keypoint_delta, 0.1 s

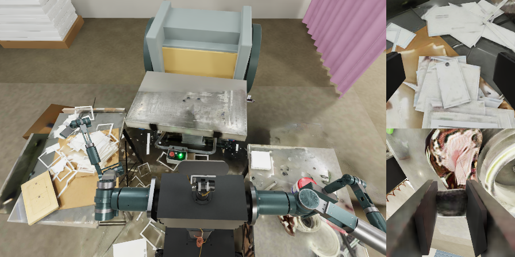R 582 1156 245, -39 90 -19, 89 32 -34, 20. L -844 1139 728, -57 75 35, 52 0 85, 73. Camera 1320, -1 84 54, 100 1 0

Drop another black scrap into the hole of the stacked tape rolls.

R529530450512507509499500508 L500500500502500504498501496
